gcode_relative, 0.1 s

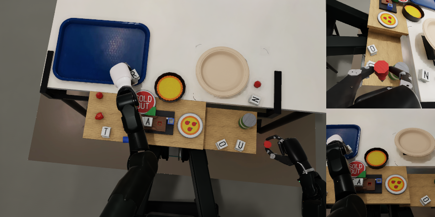R 371 -328 119, 18 71 -68, 96 2 27, 25, tips 0 102 182, 1 142 180, -8 100 123, -30 101 120, -51 110 120. L 619 221 69, 34 -36 -87, 81 59 7, 36, tips 12 103 185, 12 155 185, 14 106 127, 37 110 123, 59 116 121. Camera 226 54 1233, 22 2 -98, 9 -100 0

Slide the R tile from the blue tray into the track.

T1 G91 G1 X0.0 Y0.0 Z0.0 A0.0 B0.0 C0.0 S9.4
T2 G91 G1 X-12.8 Y-7.4 Z3.0 A0.4 B0.3 C-1.9 S21.0
